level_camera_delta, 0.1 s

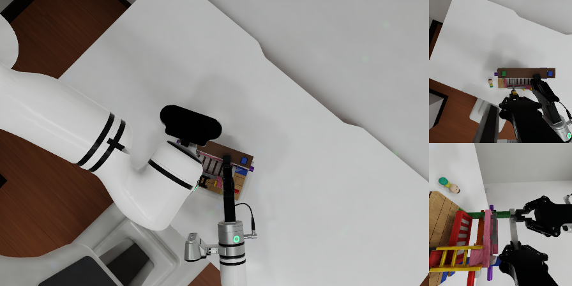R 28 646 43, -5 0 100, 0 -100 0, 16. L -55 641 8, -2 100 2, 94 2 -33, 13. Camera 843, 0 99 13, 100 0 0

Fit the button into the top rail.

R500500500500500500484 L500500503500500500487
